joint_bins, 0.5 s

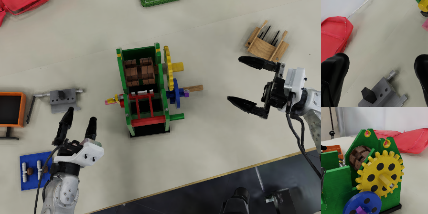R joints -19 -60 -6 4 66 6 58, 317 -174 207, 55 83 11, 83 -55 -1, 81. L joints -15 54 -17 -7 -3 -3 -2, 358 157 94, 90 -41 -14, -38 -59 -72, 49. Camera 149 32 835, 24 -7 -97, -27 -96 0

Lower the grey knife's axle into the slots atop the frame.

128 128 128 128 128 128 128 253 139 115 154 95 73 183 141 154
